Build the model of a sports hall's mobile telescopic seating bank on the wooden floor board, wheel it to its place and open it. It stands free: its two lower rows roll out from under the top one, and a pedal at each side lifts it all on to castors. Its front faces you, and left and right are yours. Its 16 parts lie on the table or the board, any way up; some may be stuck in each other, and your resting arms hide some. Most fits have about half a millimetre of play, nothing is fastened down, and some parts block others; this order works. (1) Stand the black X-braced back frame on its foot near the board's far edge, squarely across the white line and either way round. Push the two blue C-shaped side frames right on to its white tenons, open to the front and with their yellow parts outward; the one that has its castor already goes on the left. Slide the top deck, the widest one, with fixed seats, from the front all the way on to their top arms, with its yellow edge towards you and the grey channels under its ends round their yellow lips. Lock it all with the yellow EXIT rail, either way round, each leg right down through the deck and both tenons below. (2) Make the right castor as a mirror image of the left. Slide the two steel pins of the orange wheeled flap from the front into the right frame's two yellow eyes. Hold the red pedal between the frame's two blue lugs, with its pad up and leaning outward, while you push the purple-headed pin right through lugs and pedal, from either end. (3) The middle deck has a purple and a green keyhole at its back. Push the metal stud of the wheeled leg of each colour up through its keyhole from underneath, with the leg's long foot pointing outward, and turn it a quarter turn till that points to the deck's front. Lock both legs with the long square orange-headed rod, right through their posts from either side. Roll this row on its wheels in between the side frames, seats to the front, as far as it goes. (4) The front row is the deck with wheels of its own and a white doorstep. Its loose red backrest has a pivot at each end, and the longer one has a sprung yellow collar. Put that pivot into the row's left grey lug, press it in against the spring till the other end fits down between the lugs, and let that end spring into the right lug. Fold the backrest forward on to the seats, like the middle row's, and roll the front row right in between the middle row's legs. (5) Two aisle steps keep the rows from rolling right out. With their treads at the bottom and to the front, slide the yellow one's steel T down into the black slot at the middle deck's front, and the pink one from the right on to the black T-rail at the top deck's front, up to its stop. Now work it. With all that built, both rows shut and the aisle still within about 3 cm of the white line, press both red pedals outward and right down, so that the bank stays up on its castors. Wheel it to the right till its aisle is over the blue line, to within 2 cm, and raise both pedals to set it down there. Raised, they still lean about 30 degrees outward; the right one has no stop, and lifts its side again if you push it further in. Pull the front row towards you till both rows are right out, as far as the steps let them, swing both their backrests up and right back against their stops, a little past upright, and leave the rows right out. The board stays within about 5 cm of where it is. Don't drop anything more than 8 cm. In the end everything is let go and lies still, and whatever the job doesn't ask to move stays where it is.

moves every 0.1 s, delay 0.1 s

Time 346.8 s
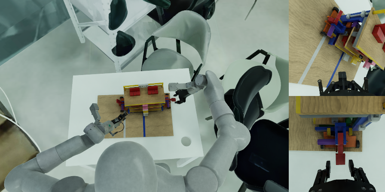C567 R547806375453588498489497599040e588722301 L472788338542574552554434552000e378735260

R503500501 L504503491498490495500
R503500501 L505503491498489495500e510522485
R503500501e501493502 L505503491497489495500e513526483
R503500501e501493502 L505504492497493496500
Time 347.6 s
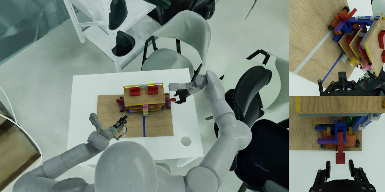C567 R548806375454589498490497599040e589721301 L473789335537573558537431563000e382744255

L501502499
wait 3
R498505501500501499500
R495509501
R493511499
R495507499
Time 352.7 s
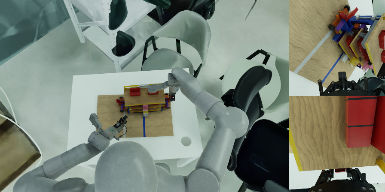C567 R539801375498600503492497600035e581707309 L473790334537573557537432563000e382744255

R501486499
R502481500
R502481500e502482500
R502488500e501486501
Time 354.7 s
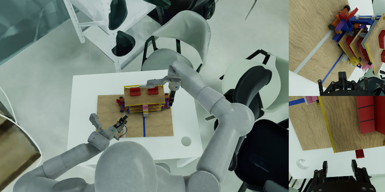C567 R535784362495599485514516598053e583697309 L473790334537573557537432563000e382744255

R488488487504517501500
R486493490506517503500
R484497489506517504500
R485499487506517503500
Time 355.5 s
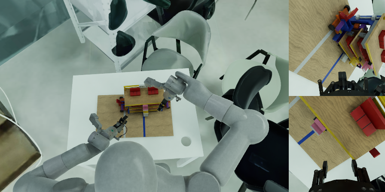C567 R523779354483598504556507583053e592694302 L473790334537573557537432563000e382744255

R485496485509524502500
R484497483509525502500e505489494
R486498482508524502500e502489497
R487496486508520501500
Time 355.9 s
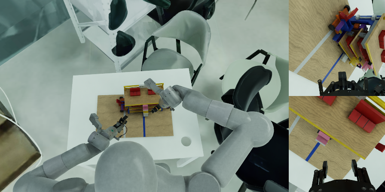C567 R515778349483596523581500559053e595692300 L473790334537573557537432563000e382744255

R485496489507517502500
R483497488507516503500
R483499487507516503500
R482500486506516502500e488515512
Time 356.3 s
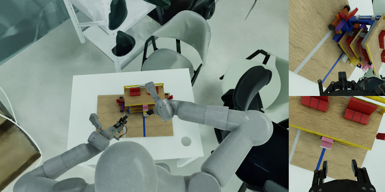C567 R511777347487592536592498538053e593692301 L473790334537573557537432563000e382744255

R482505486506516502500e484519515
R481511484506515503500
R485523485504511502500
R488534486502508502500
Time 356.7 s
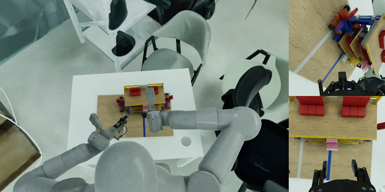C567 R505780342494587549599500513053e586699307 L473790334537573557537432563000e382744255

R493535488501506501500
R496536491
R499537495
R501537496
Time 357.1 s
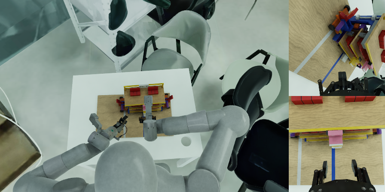C567 R503794340495586551600501508053e580707310 L473790334537573557537432563000e382744255

R501526497
R499518505
R498514512e492501504
R499512512e492500504
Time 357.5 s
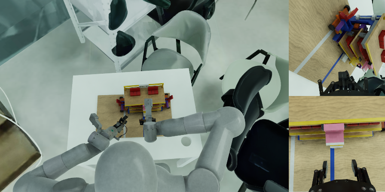C567 R503803342495587550600501508053e578711310 L473790334537573557537432563000e382744255

R499508510
R498507508
R499507506
R499506504
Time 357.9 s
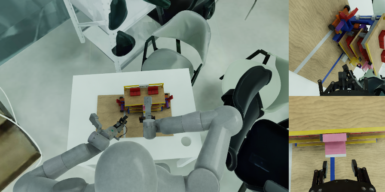C567 R502805345496586550600500508053e576711311 L473790334537573557537432563000e382744255

R499505504
R499506504
R499506505
R499504502
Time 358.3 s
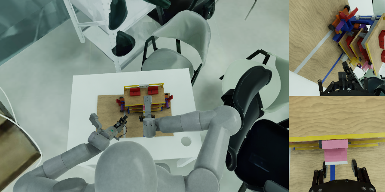C567 R502808348496586550600500508053e576712311 L473790334537573557537432563000e382744255

hold
hold
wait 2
R499506502
R498510504
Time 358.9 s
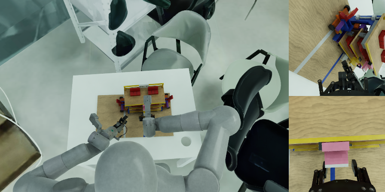C567 R502809348496586550600500508053e575713311 L473790334537573557537432563000e382744255

R498511504
R497509504
R498507503
R499506503
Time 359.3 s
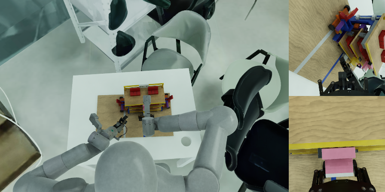C567 R501813350496586550600500508053e573715312 L473790334537573557537432563000e382744255

R500506503
R500506503
R500505503
R500503502500501500460e500507498
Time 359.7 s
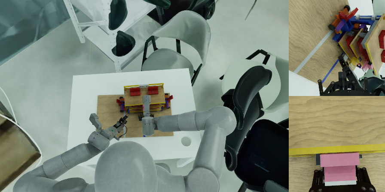C567 R501815351496587550600500508053e572716312 L473790334537573557537432563000e382744255

R500502501500501500460e501507498
R500501500500500500460
R501500500500500500471
R501500500500500500471
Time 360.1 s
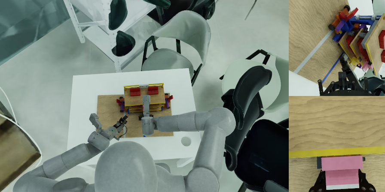C567 R501815351496586550600500508030e572717311 L473790334537573557537432563000e382744255

R501500500500500500471
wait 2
R501501492
R502501484
R502501479
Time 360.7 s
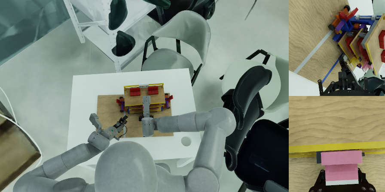C567 R501815350496586550600500508030e573718311 L473790334537573557537432563000e382744255

R502501479
R502501479
R502501478
R502501478
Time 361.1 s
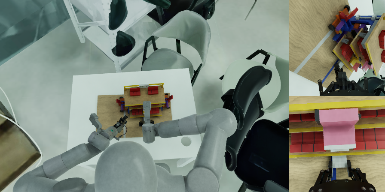C567 R502815341496586550600500508030e574718310 L473790334537573557537432563000e382744255

R501501479
R501501479
R501501478e495496504
R501501478e493494505
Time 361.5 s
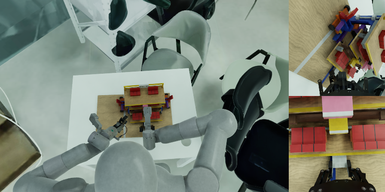C567 R502815332496586551600501507030e574719310 L473790334537573557537432563000e382744255

R502501478
R502501480
R501501483
R500501486e490495505
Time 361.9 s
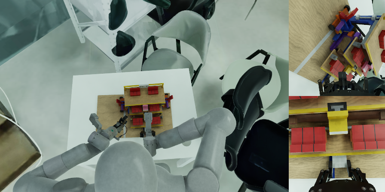C567 R503815326496586550600501507030e572718311 L473790334537573557537432563000e382744255

R500501491e489491507
R500500493
R500500492
R500501491
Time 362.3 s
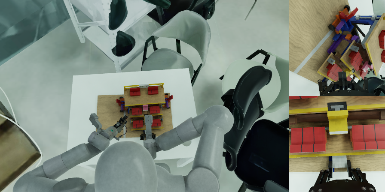C567 R503815322496586550600501507030e570717312 L473790334537573557537432563000e382744255

R500501491
R500501491e490495505
R500501492e489493505
R500500496
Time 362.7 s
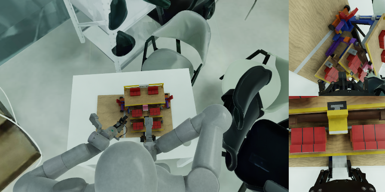C567 R503815319496586551600501507030e568716313 L473790334537573557537432563000e382744255

R500500498
hold
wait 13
L510502501501500501500
L519503502
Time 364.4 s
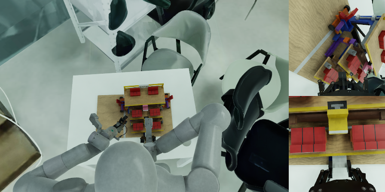C567 R503815319496586550600500507030e567715314 L474790335536573558537432563000e384745256

L522503502501501501500
L517503503501500502500
L510502501e511510502
L507502502e509509499
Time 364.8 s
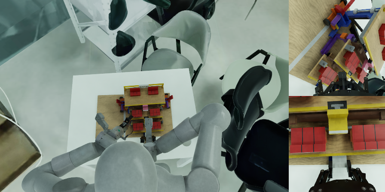C567 R503815319496586550600500507030e567715314 L481791336535573559539432562000e389749260

L506505503
L506505504
L505505503501500501500
L505504504
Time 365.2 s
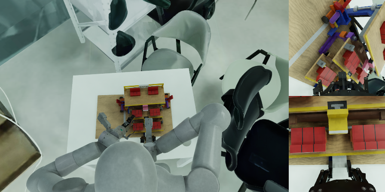C567 R503815319496586550600500507030e567715314 L483793337535573559538432562000e392751260

L506504504
L505503504
L503502502
hold
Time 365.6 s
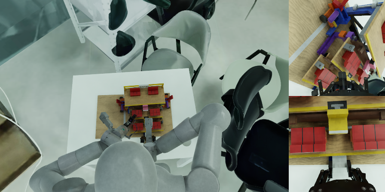C567 R503815319496586550600500507030e567715314 L485794338534573559539432562000e394753261

hold
hold
L501503504
L503506506
L504507506
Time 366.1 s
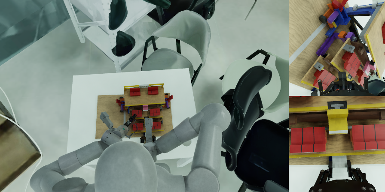C567 R503815319496586550600500507030e567715314 L485796340534573559539431562000e395753262

L505507506501501500500
L503498506
L501488504
L500483506
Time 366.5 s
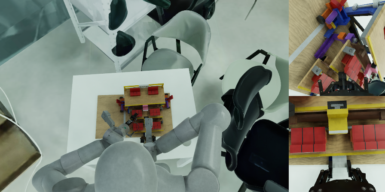C567 R503815319496586550600500507030e567715314 L487796341534573559539431561000e396753263

L500483510
L500486513
L500488515
L498493516
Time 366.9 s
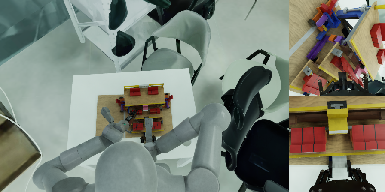C567 R503815319496586550600500507030e567715314 L487791345535572560539431561000e396752266

L498495517
L499498514
L499499511e506503501
L496492499e499502496
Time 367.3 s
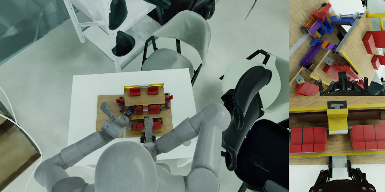C567 R503815319496586550600500507030e567715314 L486789351535572560539431561000e397751269

L492485489
L493488491
L496496497
hold
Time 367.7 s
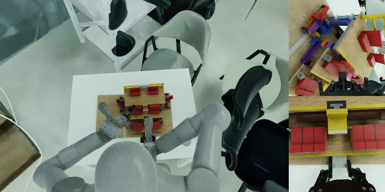C567 R503815319496586550600500507030e567715314 L484785349535572560539431560000e396751266

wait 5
L500508487
L501515474
L502518471498501500500
L501518472
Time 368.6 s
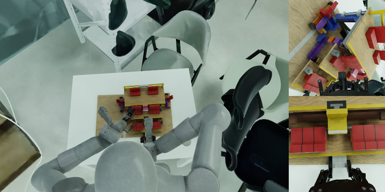C567 R503815319496586550600500507030e567715314 L484790341535573559539431561000e394752262

L500518471
L501518471
L501516473498500500500
L501514476
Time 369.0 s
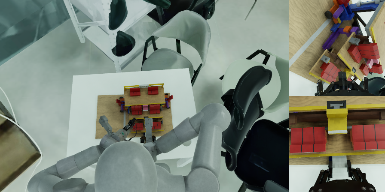C567 R504815319496586550600500507030e567715314 L484796331535573559539432562000e392753256

L501513479
L501511483e500504485
L501507488e501504488
L503507492
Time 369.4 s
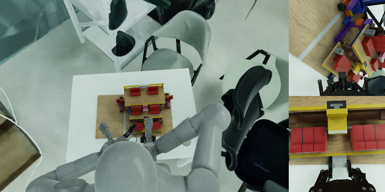C567 R504815319496586550600500507030e567715314 L484800324534574558539433563000e392754251

L504507496
L503509497
L503508498
L503507497
